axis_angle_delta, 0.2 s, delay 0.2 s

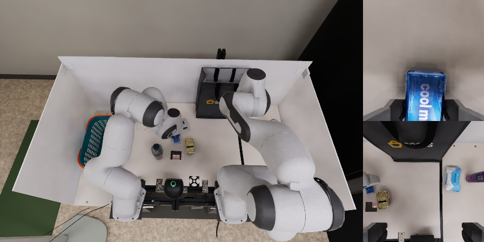R 335 -282 421, 3 -2 -100, 0 -100 2, 78. L 373 38 25, -4 -1 -100, 34 -94 0, 40. Camera -192 -5 1287, 47 0 -88, 2 -100 1

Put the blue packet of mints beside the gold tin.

left position: 0.8 -0.8 -0.9; rotation: 0.00 -0.84 0.55 1.9; gripper: 3.5
